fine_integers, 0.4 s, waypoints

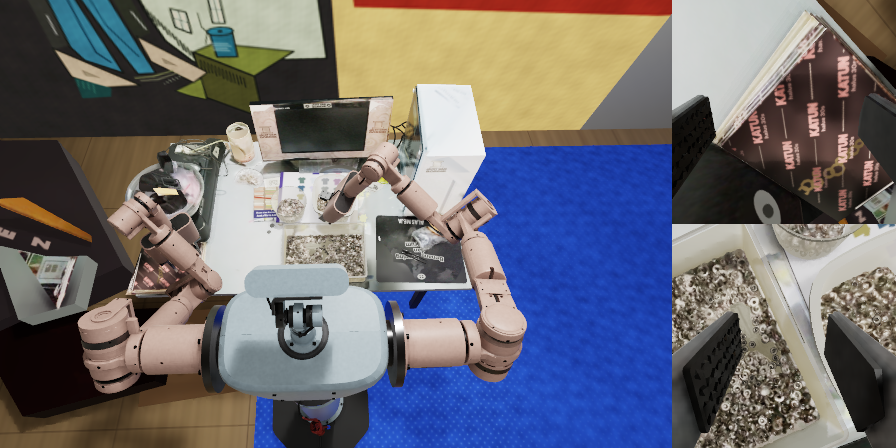R 498 -45 171, 18 37 -91, 91 -42 0, 45. L 361 412 119, -4 0 -100, -67 74 2, 82. Camera -170 -46 1278, 49 -2 -87, -3 -100 1
49760,-4547,17094,-24155,-15463,-5253,4525,36140,41219,11914,11101,-29019,-184,8156

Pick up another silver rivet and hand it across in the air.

48863,-4285,15190,-24006,-15604,-5207,4536,36146,41219,11919,11101,-29021,-183,8156
